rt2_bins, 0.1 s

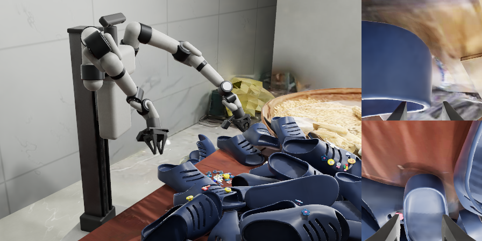R 304 -231 148, 37 -49 -79, 52 81 -27, 29. L 542 340 53, 41 7 -91, -66 71 -25, 25. Camera 934 -1642 844, -33 88 -34, 94 35 0

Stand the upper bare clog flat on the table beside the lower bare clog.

0 128 128 128 128 128 128 171 128 128 128 128 128 128 183
